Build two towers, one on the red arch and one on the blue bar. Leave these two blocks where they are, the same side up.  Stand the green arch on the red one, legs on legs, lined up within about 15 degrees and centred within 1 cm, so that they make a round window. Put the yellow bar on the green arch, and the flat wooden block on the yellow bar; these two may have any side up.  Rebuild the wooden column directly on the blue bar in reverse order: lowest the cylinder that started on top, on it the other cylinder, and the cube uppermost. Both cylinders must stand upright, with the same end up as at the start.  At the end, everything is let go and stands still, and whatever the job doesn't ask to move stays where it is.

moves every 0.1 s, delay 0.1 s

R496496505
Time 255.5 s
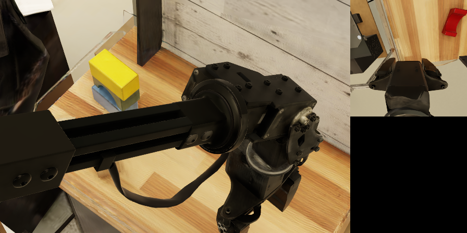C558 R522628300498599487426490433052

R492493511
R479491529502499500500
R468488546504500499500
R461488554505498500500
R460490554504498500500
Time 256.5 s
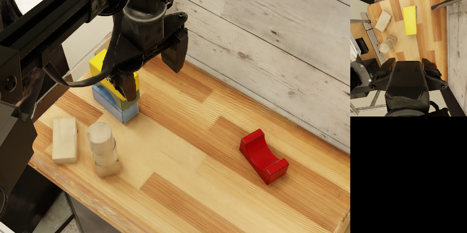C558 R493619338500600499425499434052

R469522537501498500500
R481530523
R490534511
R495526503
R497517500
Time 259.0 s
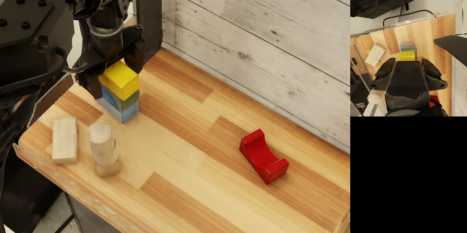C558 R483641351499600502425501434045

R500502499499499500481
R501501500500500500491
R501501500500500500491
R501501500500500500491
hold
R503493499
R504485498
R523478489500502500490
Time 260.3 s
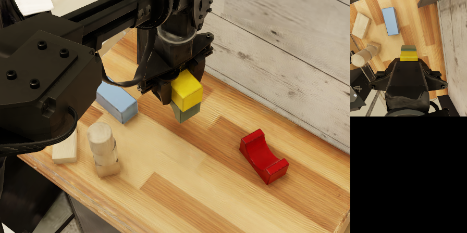C558 R505633340499600500420499440029

R557495472501507499490
R552504474501506499490
R532517484500503500490
R516528492
R506520498
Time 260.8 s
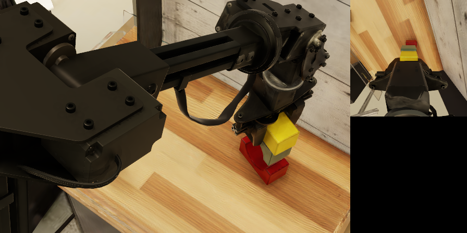C558 R528635329500600501414500449030

R501510499
R500504499
hold
R501498501
R501498501
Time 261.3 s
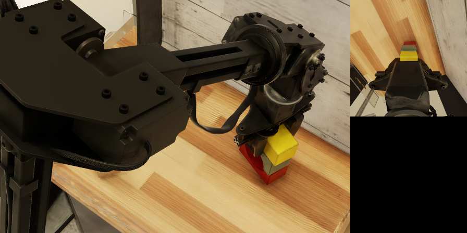C558 R529640329499600501414499449030

R501498500
R501498500
hold
hold
R501501501
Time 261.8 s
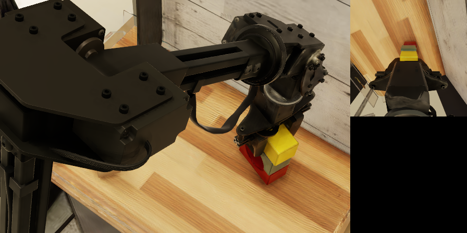C558 R529640329499600501415499448030

R501504503501499499490
R501505502
R500505501
R500503501500500500523
R500503500500500501523
R500502499500500500515
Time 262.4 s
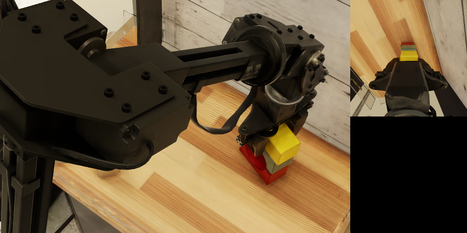C558 R530641330501600503415502447043

hold
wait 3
R500493500
R500484500
R494467499500502500500
R487454500500504500500
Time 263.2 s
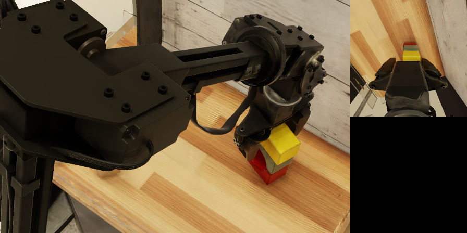C558 R528639329498600501415499447051

R472457501501507498500
R456469501501510498500
R444481498500511500500
R442489497499512500500
R442494496499511499500
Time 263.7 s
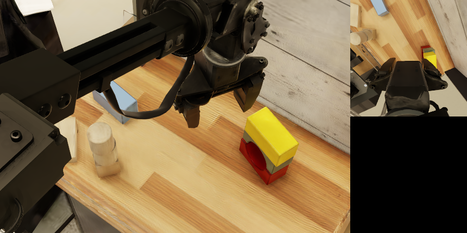C558 R510624329499600503407500464051

R441496497500511499500
R445503497500510500500
R449509497500509500500
R468515498500506499500
R485518499
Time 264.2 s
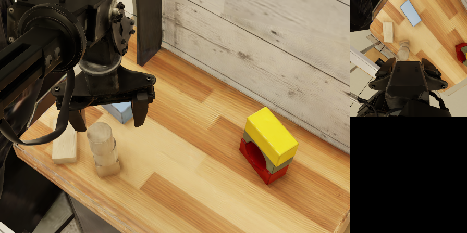C558 R482626327499600500401499484051

R496514499
R499508499
R500503500
hold
hold
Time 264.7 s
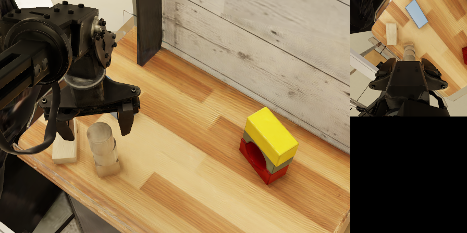C558 R480630327500600502401500484051

hold
R500507500
R500514500
R500518499
R500517499
R499512499499500500468
R499506499499500501468
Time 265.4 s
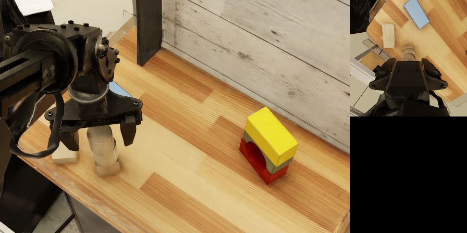C558 R480637327501600502401501485044

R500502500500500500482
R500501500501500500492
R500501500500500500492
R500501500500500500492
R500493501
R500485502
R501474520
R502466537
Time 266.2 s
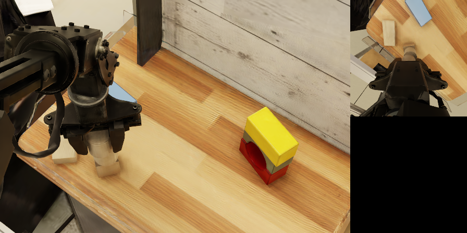C558 R480636327500600499401500485028

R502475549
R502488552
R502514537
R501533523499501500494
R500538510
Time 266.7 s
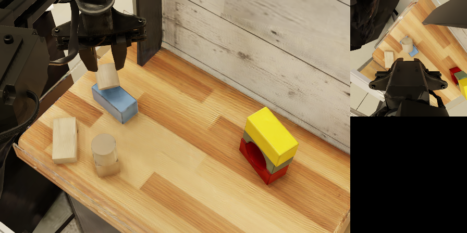C558 R481630349500600502401500485020

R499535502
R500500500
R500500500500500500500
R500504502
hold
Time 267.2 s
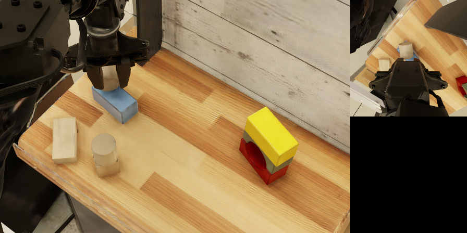C558 R482640350500600501401500485019

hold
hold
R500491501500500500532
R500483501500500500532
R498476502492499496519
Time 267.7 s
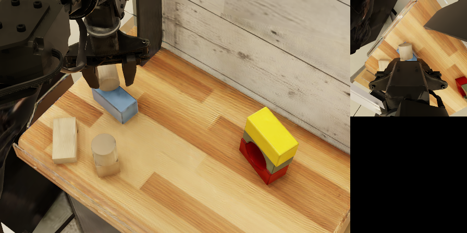C558 R482640350500600500401500485040

R497469507485497493500
R494480512479495490500
R493496513473494487500
R494514508481496491500
R496522505492498496500
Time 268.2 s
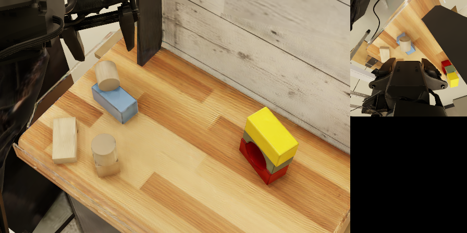C558 R480630354517594470403510477051

R500514501496499498500
R500508500
R500502501
hold
hold
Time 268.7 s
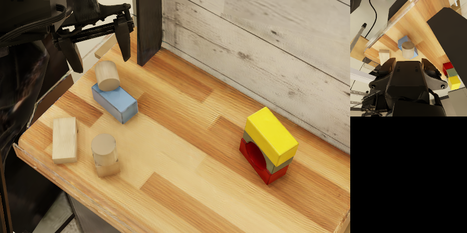C558 R479635354520591464404511475051

hold
R503508500
R504516499501501499500
R503522498
R502524498
R501517498498500500468
R501509498498501500468
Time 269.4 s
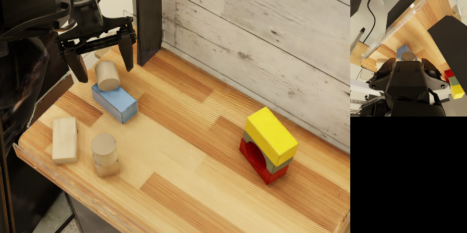C558 R480643355520592466404512475044

R501503499500501500482
R501501499500500500492
R501501499500500500492
R500501499500500500492
R500494499501500500490
R500487500502499501490
R501485499513493505490
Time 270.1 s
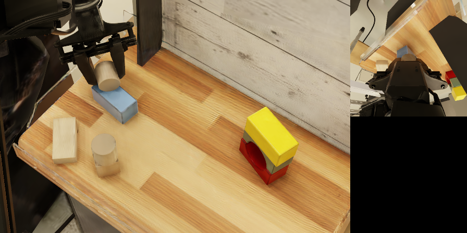C558 R480644355520591465404512475028

R502484498524487508490
R504484497529485512490
R503488496530484514490
R503492494529485516490
R504493495528485518490
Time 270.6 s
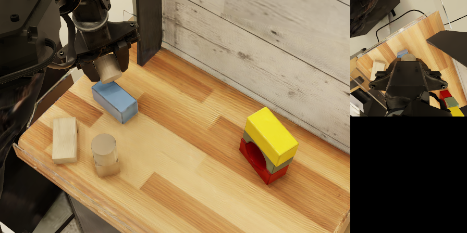C558 R480640355503599513411509456028

R505494495527486519490
R506495495526487520490
R505497495525487522490
R504498495523486524490
R504501494521486525490
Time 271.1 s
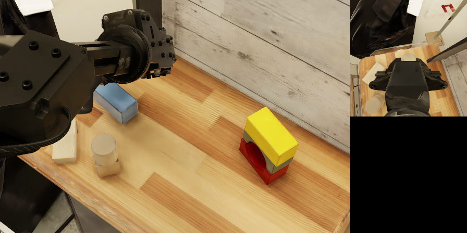C558 R480637355458573554426507433028

R504504494519486525490
R504506497513490519490
R504509500509494513490
R502506501506497506490
R501505501502500502490
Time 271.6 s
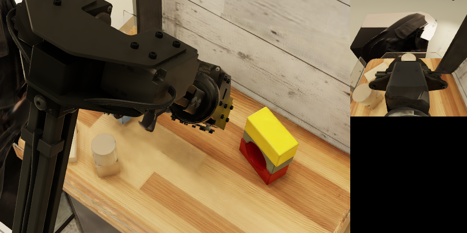C558 R480640352427541555440500420028

hold
R501499501
R501498501
R501498502
R501498502
R501497502
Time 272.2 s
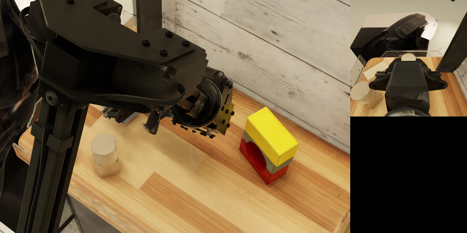C558 R481641352427540555440500420028

R501498501
hold
hold
hold
hold
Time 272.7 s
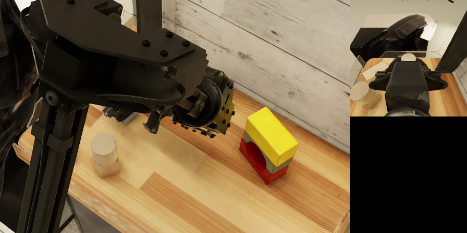C558 R481641352427540556440501420028

hold
R501503500
R501507499
R501508499
R500507500
R500505501499500500524
R501503500499500500524
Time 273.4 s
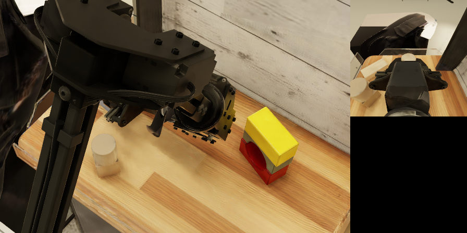C558 R481644352427539556440501420031

R500502500499500500516
hold
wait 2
R500491499
R500482499
R499470494495504494500
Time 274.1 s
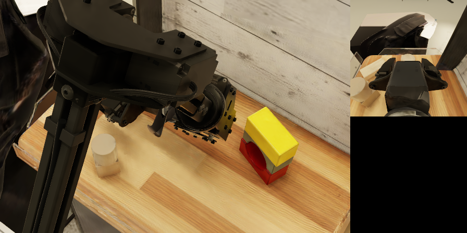C558 R481643352427539556439501420051

R499458489491507487500
R498467483485510480500
R498481478481512476500
R494491475478512477500
R494494476477513478500
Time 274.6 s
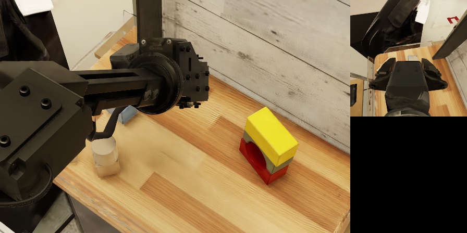C558 R483630344453572551426499433051

R494497476476513479500
R495499476475512480500
R495504477475511483500
R494507478474510485500
R495516484482506490500
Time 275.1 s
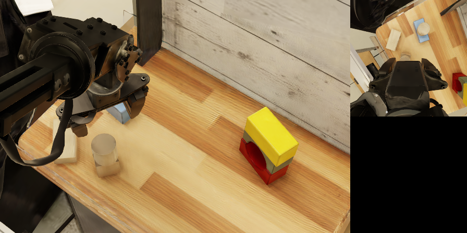C558 R482632330493599514410500457051

R496521494491502495500
R498518496495502498500
R499511498
R500505499
R500502499
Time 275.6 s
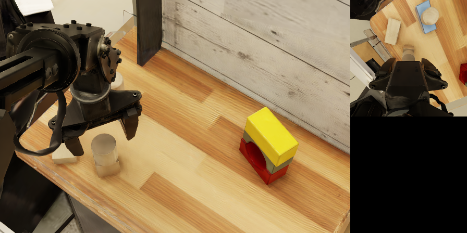C558 R481637327500600502408501461051

R499502499
hold
R499508500
R498515500500500500500
R498518498
R498518498
